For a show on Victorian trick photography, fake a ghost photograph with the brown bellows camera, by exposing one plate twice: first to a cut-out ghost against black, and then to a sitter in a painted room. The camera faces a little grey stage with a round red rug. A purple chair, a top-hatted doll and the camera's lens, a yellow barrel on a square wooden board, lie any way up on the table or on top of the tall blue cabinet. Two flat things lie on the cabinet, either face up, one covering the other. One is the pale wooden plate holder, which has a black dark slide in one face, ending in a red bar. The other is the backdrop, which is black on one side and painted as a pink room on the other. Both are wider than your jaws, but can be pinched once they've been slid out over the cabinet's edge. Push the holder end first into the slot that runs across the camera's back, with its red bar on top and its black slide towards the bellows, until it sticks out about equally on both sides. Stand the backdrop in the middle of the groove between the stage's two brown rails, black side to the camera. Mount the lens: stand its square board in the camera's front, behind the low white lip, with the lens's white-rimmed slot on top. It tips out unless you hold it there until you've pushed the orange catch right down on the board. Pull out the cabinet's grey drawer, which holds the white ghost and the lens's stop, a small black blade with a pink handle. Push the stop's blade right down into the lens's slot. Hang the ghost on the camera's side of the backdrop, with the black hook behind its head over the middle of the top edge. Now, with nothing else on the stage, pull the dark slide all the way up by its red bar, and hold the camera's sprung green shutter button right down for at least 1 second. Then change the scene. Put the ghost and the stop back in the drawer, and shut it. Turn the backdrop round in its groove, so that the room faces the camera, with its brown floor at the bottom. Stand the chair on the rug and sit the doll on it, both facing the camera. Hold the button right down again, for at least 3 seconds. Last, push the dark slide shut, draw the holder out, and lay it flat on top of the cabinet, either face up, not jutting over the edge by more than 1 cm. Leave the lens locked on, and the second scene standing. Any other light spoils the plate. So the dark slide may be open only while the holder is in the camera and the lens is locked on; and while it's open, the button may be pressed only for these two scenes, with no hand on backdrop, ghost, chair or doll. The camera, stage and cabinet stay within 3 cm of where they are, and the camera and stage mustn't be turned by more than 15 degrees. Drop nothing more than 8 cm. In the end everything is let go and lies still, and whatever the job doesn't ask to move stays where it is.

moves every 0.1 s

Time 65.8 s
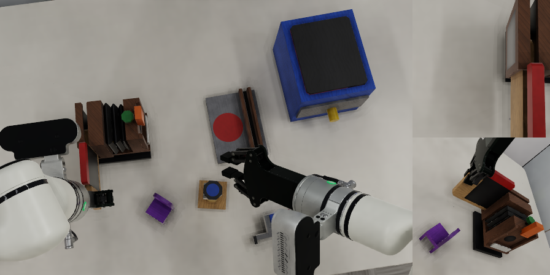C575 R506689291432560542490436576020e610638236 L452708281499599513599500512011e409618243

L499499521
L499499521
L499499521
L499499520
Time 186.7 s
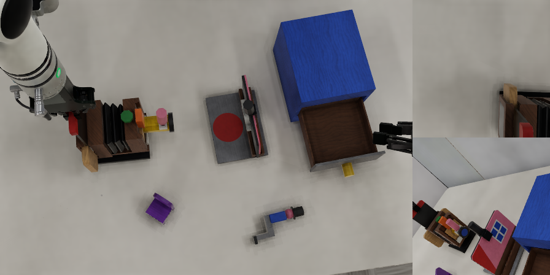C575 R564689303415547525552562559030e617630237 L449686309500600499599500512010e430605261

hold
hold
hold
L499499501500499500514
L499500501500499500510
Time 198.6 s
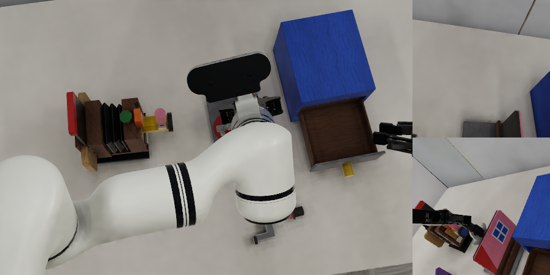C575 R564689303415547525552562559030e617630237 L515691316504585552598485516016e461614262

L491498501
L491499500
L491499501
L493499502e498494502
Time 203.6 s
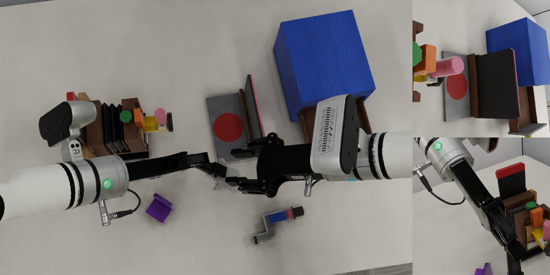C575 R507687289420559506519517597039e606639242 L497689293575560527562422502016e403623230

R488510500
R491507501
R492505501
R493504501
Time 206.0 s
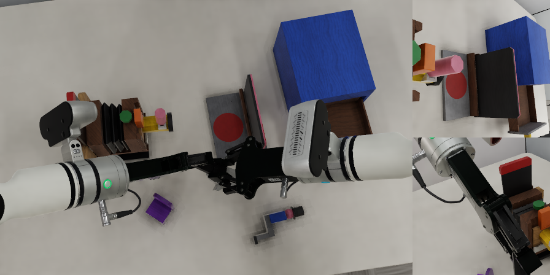C575 R501692289420559505519517597018e601642243 L497689292575560527562422501029e403623230

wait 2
L488491496
L477482492
L476486494
R512498503497506495490 L487495497
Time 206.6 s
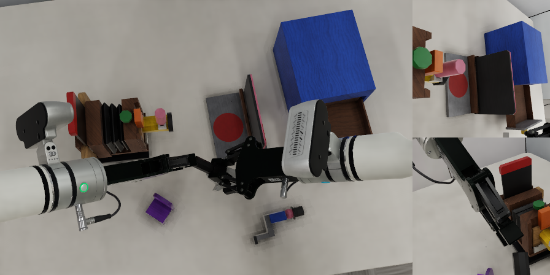C575 R502692289420560506521518596018e601642244 L491684291575560527562422501029e399620226

R524495506494511490490 L497499499
R531496508495512487490
R531497508495512487490
R529498508495513487490
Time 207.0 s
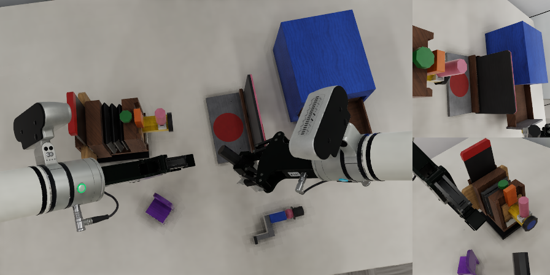C575 R513691292433573513542523588018e606636246 L490684290575560527562422501029e399620226

R529498508495513487490
R528499508494512487490
R528500509494512488490
R527501509494512488490
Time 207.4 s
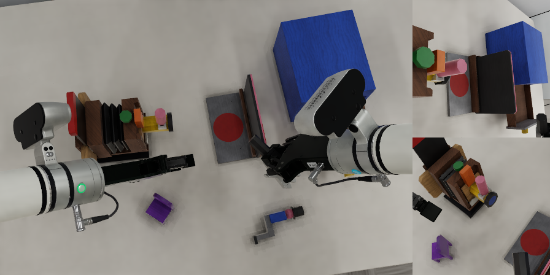C575 R524691295450585516562522575018e607631251 L490684290575560527562422501029e399620226

R527502509494513488490
R526503510493513488490
R527505511493513488490
R527506512493513488490
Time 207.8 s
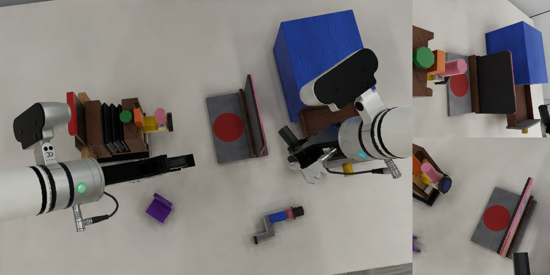C575 R535693298468594515579518558018e604627258 L490684290575560527562422501029e399620226

R528507512493513489490
R529509513492513489490
R529511513492514489490
R527511514492513490490
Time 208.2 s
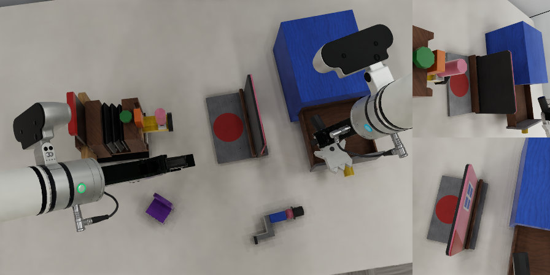C575 R547697304485599509591510539018e600624265 L490684290575560527562422501029e399620226

R524511513493511491490
R519508510494508493490
R514507508496506495490
R512506508497505496490e489501505
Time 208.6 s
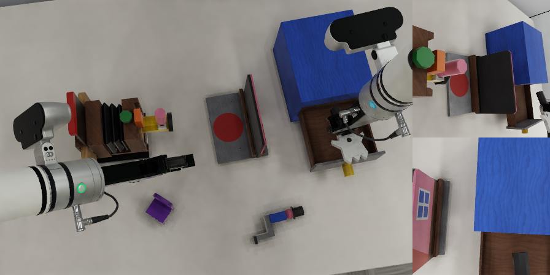C575 R555700308495600502596504527018e595622269 L490684290575560527562422501029e399620226

R510505507497504497490
R507504505497504498490
R505503504498503498490
R504502503
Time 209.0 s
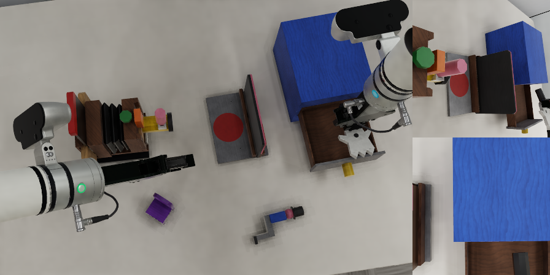C575 R558702310498600499597502522018e592622270 L490684290575560527562422501029e399620226

R504503503499501498490
R505503503499502498490
R504502503499502499490
R504502503499502499490
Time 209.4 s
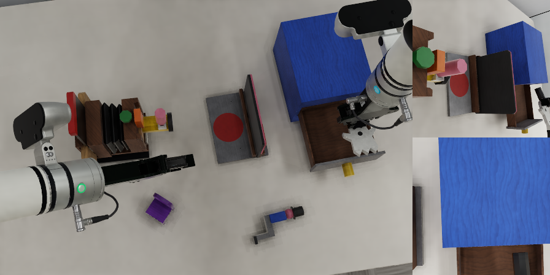C575 R560703312500600498598500519018e591621271 L490684290575560527562422501029e399620226

R502501502
hold
hold
hold
R500501500500499499490
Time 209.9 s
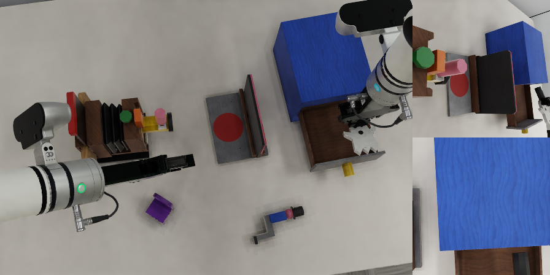C575 R560703312501600497598500519018e590621271 L490684290575560527562422501029e399620226

hold
R499510502
R499520504
R499516502
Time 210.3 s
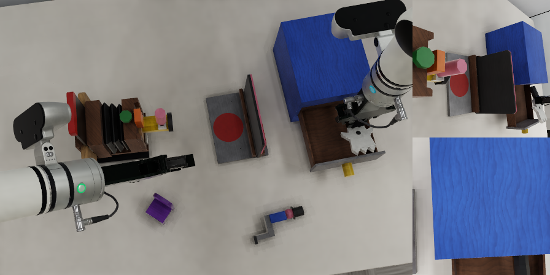C575 R560707313501600498598499519018e589622271 L490684290575560527562422501029e399620226

R498507500
R499502502
R499502504
R499501504
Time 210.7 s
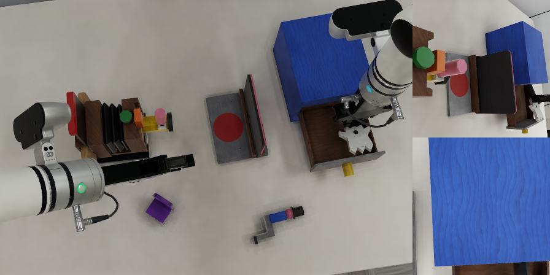C575 R560709314501600497598499519018e588623271 L490684290575560527562422501029e399620226

R499501503
R500505501506499500490
R500508500512499502490
R503511497513500502490
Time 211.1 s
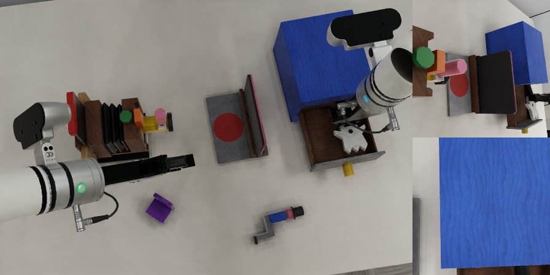C575 R559711315499600508598499520018e593626267 L490684290575560527562422501029e399620226

R505511499513501502490
R502511499513500502490
R503511498513500502490
R502508497507500501490e509515478
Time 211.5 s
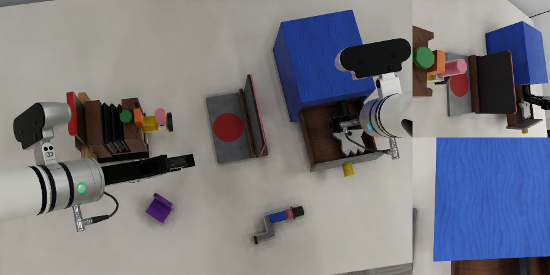C575 R560715314497597526598498519018e600632257 L490684290575560527562422501029e399620226

R502506497e501509489
R499503499
R500504498
R500502499500500500514
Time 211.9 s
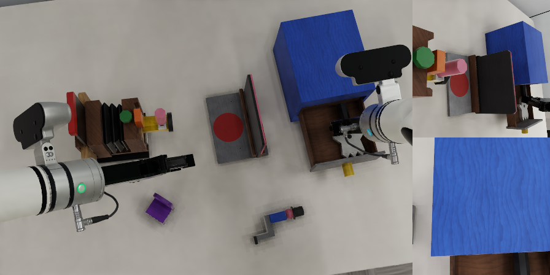C575 R560716314496596527598498519018e600635255 L490684290575560527562422501029e399620226

R501501499500500500514
R501501500500500500511
hold
hold
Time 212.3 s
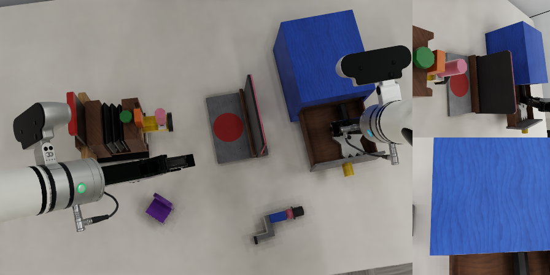C575 R560716314496596527598499519030e601634255 L490684290575560527562422501029e399619227

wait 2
R501488496 L497501504502506505500
R501476493 L495502509505511510500
R491471492501498504500 L495500512506512511500
R482473490502497508500 L496500509505510510500
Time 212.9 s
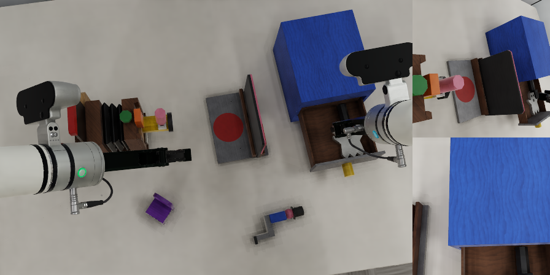C575 R557707311492596527598502521030e603633254 L489684293571567521570430488029e401616233

R477475488502497510500 L495501507504509509500
R488485492501498506500 L497501505502506505500
R485487493501498506500 L497501505502506506510
R477483492501498508500 L497501506503508507510
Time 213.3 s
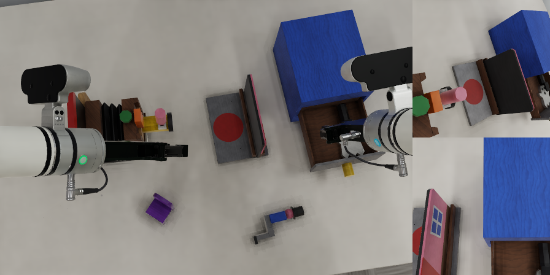C575 R549700307480594529596512525030e606632252 L487685296566573517575438478034e403612239

R470479489502497510500 L497500508505510508507
R482487493501498506500 L498501505503505505500
R481490493501498506500 L499501504502506506500
R473486492502497509500e496509494 L497503505503508508500
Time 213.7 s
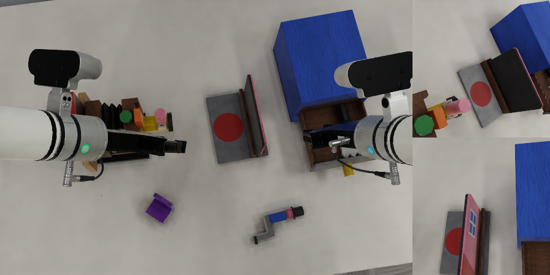C575 R540694304470591530593522529030e606633250 L485685298560579514578446468038e406609243

R466483489502496511500 L498501508504509508500
R479490492500498507500 L498501504502506505500
R479489493501498507500 L498501504502506505500
R473486493502498508500 L497502505503508507500
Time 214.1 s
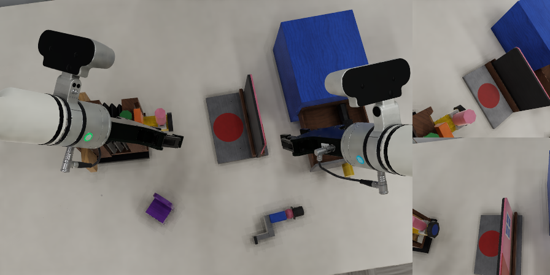C575 R530689301459586530589531533030e605636248 L484685301554583512579455458038e409607248

R466483490502497510500 L497502507504509509500
R478489494501498507500 L499501505503506506500
R479489493501498507500 L499501505503506505500
R475486492501497508500 L496502505503508507500
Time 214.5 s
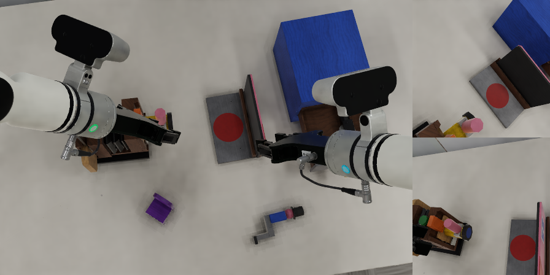C575 R520684298449580530584540537030e603638247 L483686303547588511578465448038e413604251

R473484491501497509500 L497501506503508507500
R478487494501498507500 L499501504502506506500
R488493497501499504500 L497502506503509508500
R496498499 L495502510505513512500e518497512
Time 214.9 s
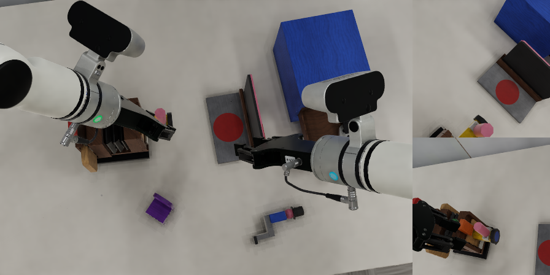C575 R513680295442576529580546539030e602640246 L481686306538592510574476437038e418601255

L496501511506513512500
L498501508505511510500
L497502507503509508500
L499502504502505505500
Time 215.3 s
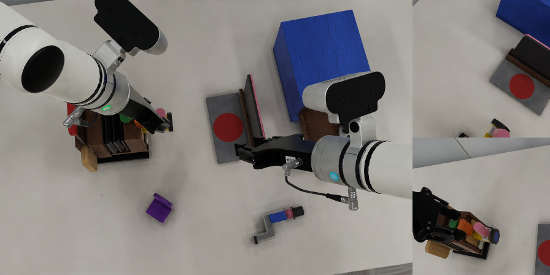C575 R513680295442576530580546539030e602640246 L479686310527596511567490426038e424600259

L499501503501504504500
L498501503502506505500
L497501505503506506500
L498502504503507506500
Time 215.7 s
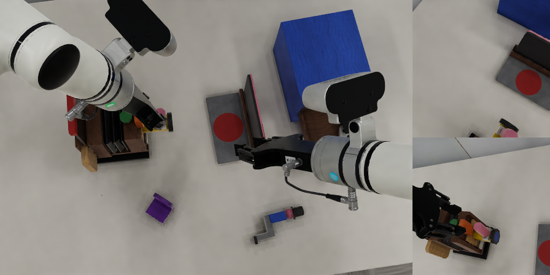C575 R513680295442576530580546539030e602640246 L478686312521597513562497421038e427599260

L499502503502505505500
L500501501500502502500
hold
hold
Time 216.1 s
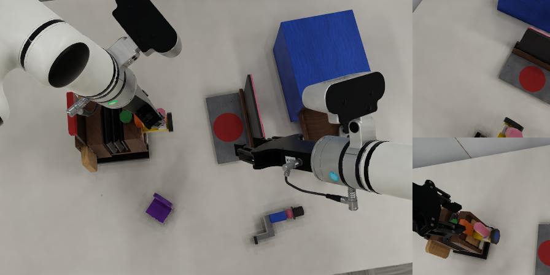C575 R513680295442576530580546539030e602640246 L477687312519597513559500420038e428598261

hold
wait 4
L497501500503506495500
L495502500506512491500
L488504500505511490500
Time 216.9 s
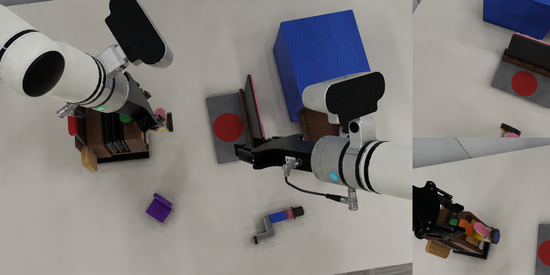C575 R513680295442576530580546539030e602640246 L477687312528595515548499412038e422601258

L490503500505510490500
L493502500503506493500
L492503499503506493500
L494501500505509491500
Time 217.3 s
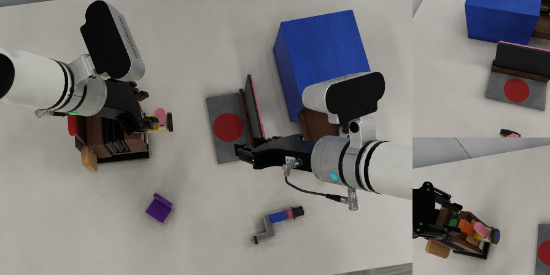C575 R513680295442576530580546539030e602640246 L476687312542589516535501406038e416606253

L491503500503506493500
L495502500500501497500
hold
hold
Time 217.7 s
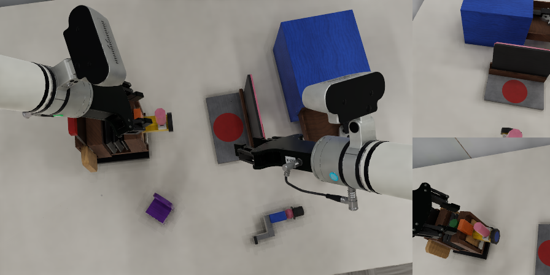C575 R513680295442576530580546539030e602640246 L474688312546587516532500405038e414608251

hold
hold
L502500500498495503500
L504499500496491507500
L505497502496491510500
